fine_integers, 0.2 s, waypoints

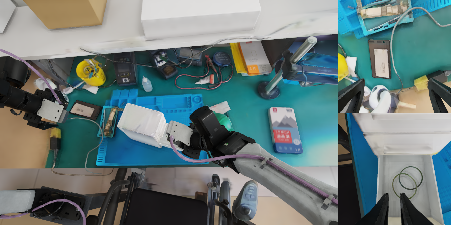R 280 3 96, 8 68 -73, 99 -13 -1, 14. L 300 432 164, 13 -14 -98, -98 12 -15, 80. Camera 141 -45 698, 37 15 -92, 17 -98 -9
28013,306,9564,-19064,-16736,-7420,1414,29956,43178,16405,-20508,23494,-2997,8003

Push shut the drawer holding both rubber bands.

28314,-2301,12447,-18419,-16458,-7998,4304,29967,43185,16426,-20499,23486,-3002,8050
